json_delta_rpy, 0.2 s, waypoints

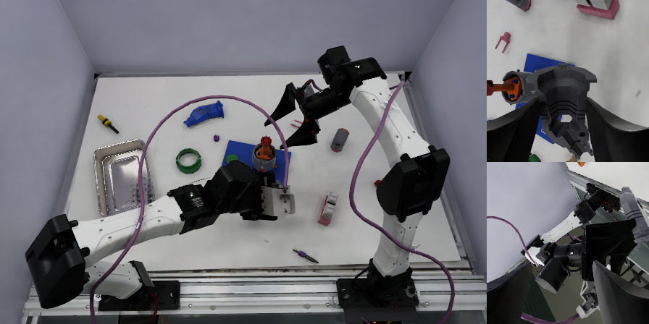R 311 -43 293, -15 85 -50, -41 -51 -75, 70. L 207 -20 172, 33 -77 -55, -88 -6 -46, 51. Camera -155 47 969, 50 -1 -87, -1 -100 1

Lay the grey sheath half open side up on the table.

{"right": {"position": {"x": -0.7, "y": 0.3, "z": -0.4}, "rotation": {"roll": -0.2, "pitch": -0.1, "yaw": 0.2}}, "left": {"position": {"x": -15.2, "y": -5.3, "z": -27.1}, "rotation": {"roll": 8.6, "pitch": 11.3, "yaw": -0.2}, "grip": 0.12}}
